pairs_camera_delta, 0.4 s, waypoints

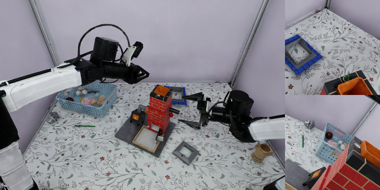R 161 55 651, -95 -15 27, 22 -94 26, 91. L 6 -83 658, 80 1 60, 55 36 -75, 26. Camera 678, -1 -77 -64

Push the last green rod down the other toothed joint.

R: position x=+0 y=+7 z=-1 rotation rx=-0.5 ry=+0.2 rz=-0.6 grip=+1 | L: position x=-54 y=-1 z=+5 rotation rx=-12.8 ry=-14.8 rz=-12.7 grip=+2
